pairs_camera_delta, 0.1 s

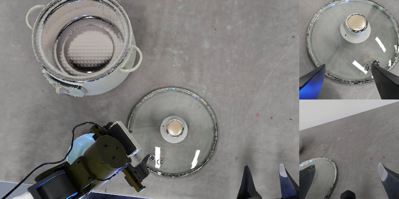R 252 156 642, -9 -89 45, 94 7 33, 88. L -30 106 674, 49 -18 85, 61 77 -19, 64. Camera 782, 0 -22 -98

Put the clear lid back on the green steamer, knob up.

R: position x=+0 y=+0 z=+0 | L: position x=+44 y=-15 z=-2 rotation rx=+6.4 ry=+7.7 rz=+0.9 grip=+8
